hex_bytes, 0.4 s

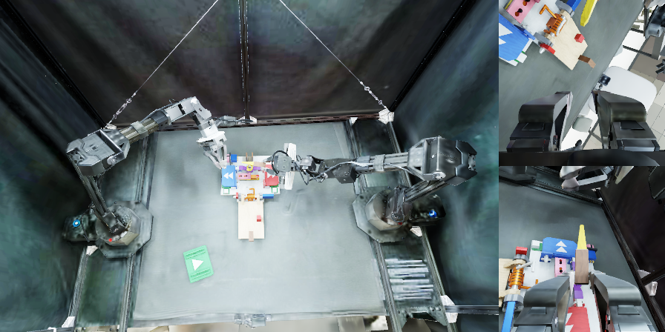R 35 894 435, -84 45 30, 12 -38 92, 16. L -107 849 411, 42 62 -66, 54 -76 -37, 21. Camera 1036, -2 90 43, 100 2 0

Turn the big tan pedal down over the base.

59C95383380C5B182CFFF7BD8769409D87516C8AA5
